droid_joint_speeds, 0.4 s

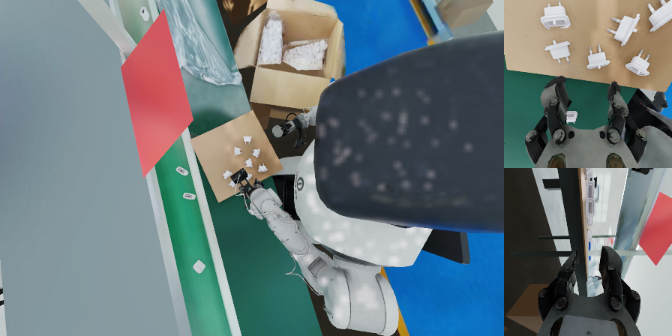R joints -119 -75 108 -61 -139 56 -73, 164 -297 12, 84 54 1, 0 -1 100, 40. L joints 88 -82 -45 -111 87 -3 -74, 266 -16 54, 28 -32 -91, -74 -67 0, 71. Camera 246 52 1007, 2 -16 -99, -100 -9 0

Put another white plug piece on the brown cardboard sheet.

[0.00, 0.00, 0.00, 0.00, 0.00, 0.00, 0.00, 0.67, 0.17, 0.40, -0.22, -0.27, -0.26, -0.22, 0.11, 0.40]
